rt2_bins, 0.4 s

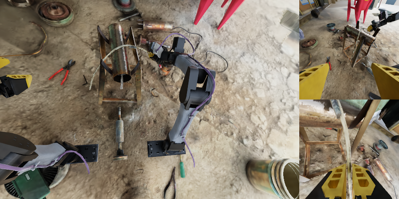R 541 -157 414, 52 70 -50, 85 -33 42, 8. L 277 344 601, 71 -54 -46, -59 -80 4, 91. Camera 18 -3 1025, 34 -19 -92, -6 -98 18

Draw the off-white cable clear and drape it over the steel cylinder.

0 127 132 107 132 133 132 255 128 128 128 128 128 128 0
